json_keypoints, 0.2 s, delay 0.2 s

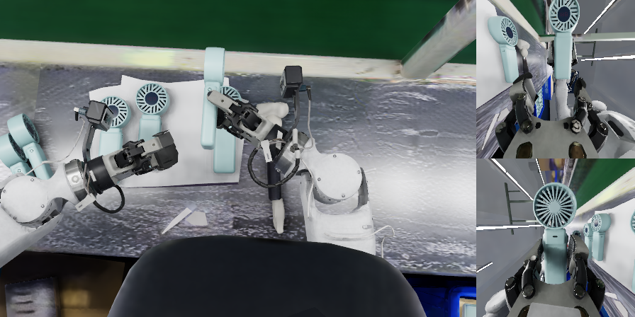R 429 58 182, 54 84 0, 0 0 -100, 48. L 352 129 166, 47 -88 -5, 1 -5 100, 76. Camera 185 2 1029, 17 1 -99, 5 -100 0
{"right": {"points": [364.6, -43.4, 181.9, 428.9, 57.9, 215.8, 428.8, 57.9, 147.8]}, "left": {"points": [296.1, 234.6, 172.0, 352.8, 126.4, 213.9, 351.9, 131.2, 118.4]}}

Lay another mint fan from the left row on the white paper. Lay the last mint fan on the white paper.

{"right": {"points": [364.6, -43.2, 182.1, 428.9, 58.1, 194.6, 428.8, 58.1, 169.3]}, "left": {"points": [286.2, 223.0, 177.3, 345.4, 117.5, 222.7, 344.5, 119.4, 126.9]}}
